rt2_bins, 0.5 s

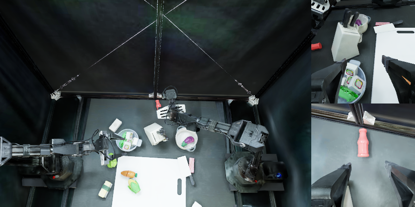R 313 -56 101, 57 26 -78, 29 -95 -11, 55. L 80 146 175, 18 -92 -36, -98 -16 -9, 60. Camera -216 17 1256, 44 -2 -90, 2 -100 2

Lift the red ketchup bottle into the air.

0 135 131 114 124 128 129 29 128 128 128 128 128 128 0
